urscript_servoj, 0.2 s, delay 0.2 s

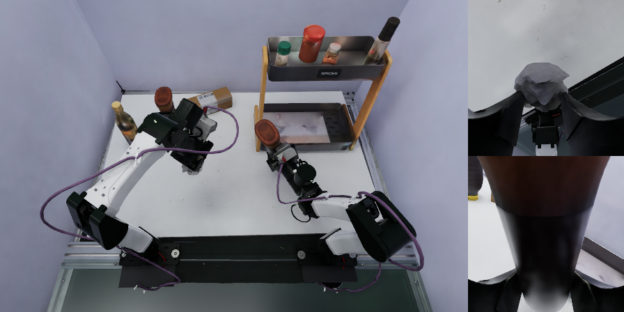R joints 30 79 17 60 4 -20, 342 -133 150, 90 45 0, 42 -84 35, 54. L joints -33 85 90 -75 3 3, 242 148 223, 30 -23 -92, -58 -82 2, 49. Camera -161 19 949, 51 0 -86, 0 -100 0
servoj([0.5180, 1.3736, 0.3012, 1.0448, 0.0688, -0.3462]) # right
rq_move(110) # right
servoj([-0.5796, 1.4774, 1.5744, -1.3023, 0.0540, 0.0530]) # left
rq_move(124) # left

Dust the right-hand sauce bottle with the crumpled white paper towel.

servoj([0.3386, 1.2591, 0.2470, 1.0640, 0.0102, -0.2581]) # right
rq_move(217) # right
servoj([-0.5011, 1.5189, 1.3697, -1.1541, 0.0471, 0.0302]) # left
rq_move(240) # left
